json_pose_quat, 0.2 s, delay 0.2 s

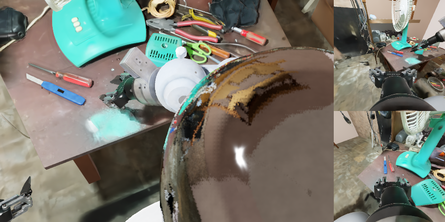R 472 98 80, 48 46 -74, 70 -72 1, 46. L 304 337 121, 80 -21 -56, -24 -97 1, 103. Camera -3 73 951, 40 -10 -91, -25 -97 0
{"right": {"position": [0.472, 0.098, 0.080], "rotation": [0.132, -0.865, -0.352, -0.334], "gripper": 0.046}, "left": {"position": [0.304, 0.337, 0.121], "rotation": [0.063, 0.878, -0.104, 0.463], "gripper": 0.103}}

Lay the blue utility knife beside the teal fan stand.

{"right": {"position": [0.494, 0.147, 0.073], "rotation": [0.141, -0.859, -0.376, -0.319], "gripper": 0.036}}
